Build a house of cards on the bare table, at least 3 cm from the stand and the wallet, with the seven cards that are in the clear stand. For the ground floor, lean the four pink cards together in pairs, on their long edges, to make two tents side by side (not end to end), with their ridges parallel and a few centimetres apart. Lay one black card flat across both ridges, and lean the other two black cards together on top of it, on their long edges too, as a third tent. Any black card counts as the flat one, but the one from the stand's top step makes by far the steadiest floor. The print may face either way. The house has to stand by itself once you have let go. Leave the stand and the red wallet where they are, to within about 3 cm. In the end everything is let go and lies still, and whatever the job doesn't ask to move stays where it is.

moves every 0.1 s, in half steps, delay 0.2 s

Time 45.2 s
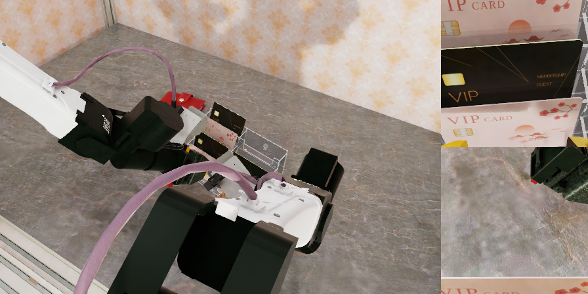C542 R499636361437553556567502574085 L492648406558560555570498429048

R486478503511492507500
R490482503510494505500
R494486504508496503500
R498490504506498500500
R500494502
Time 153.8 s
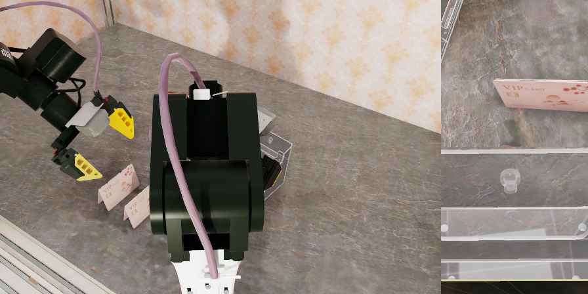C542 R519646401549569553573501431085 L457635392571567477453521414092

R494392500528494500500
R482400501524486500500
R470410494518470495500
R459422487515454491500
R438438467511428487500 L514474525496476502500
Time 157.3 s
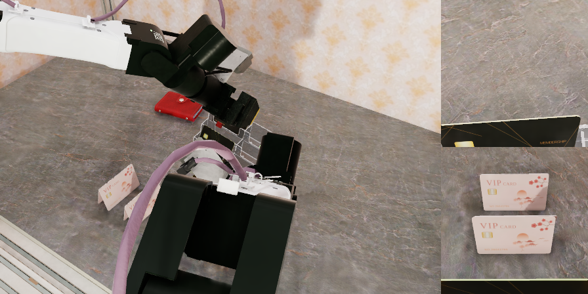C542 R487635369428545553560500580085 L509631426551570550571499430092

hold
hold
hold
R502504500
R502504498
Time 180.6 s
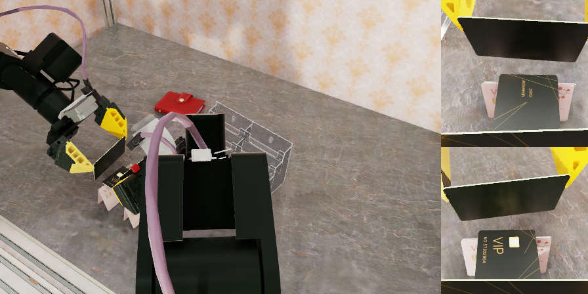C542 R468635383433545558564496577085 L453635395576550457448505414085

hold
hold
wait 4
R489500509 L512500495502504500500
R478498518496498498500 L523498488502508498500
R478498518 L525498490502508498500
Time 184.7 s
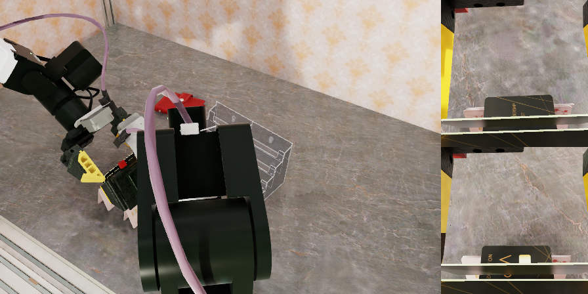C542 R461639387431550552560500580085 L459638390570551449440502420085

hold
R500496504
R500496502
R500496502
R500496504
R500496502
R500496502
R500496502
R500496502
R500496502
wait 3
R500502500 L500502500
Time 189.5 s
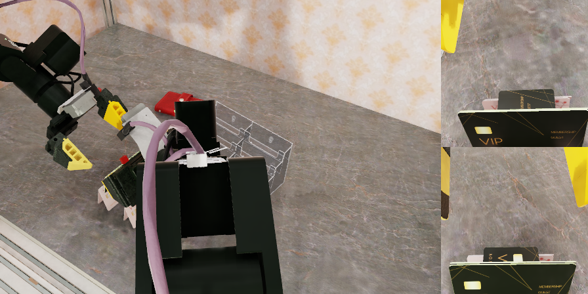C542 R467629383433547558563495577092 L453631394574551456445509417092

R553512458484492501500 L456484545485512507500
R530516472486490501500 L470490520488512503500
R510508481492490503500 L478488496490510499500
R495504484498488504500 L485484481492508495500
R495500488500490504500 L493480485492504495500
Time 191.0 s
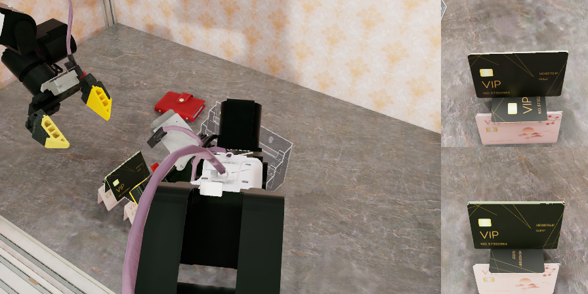C542 R477628376430550552560500580092 L443628402569551449441500419092

hold
hold
hold
hold
hold
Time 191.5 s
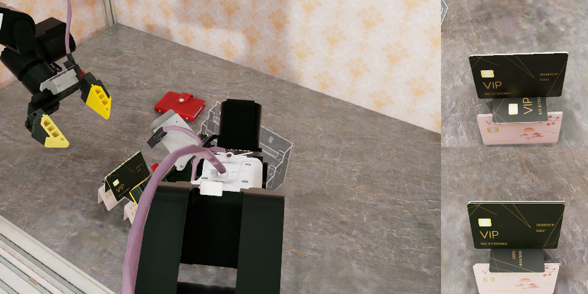C542 R477628376430550552560500580092 L443628402569551450441501419092

hold
hold
hold
hold
hold
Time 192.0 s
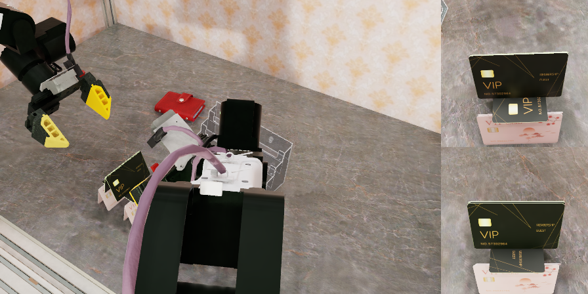C542 R477628376430550552560500580092 L443628402569551450441501419092

hold
hold
hold
hold
hold
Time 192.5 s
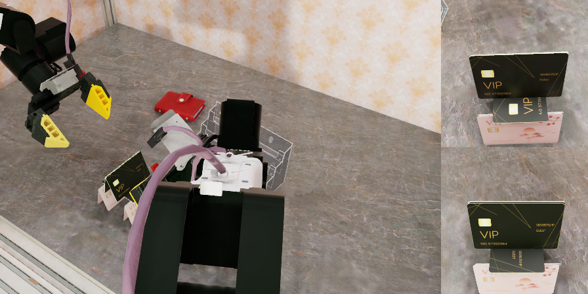C542 R477628376430550552560500580092 L443628402570551450441501419092

done
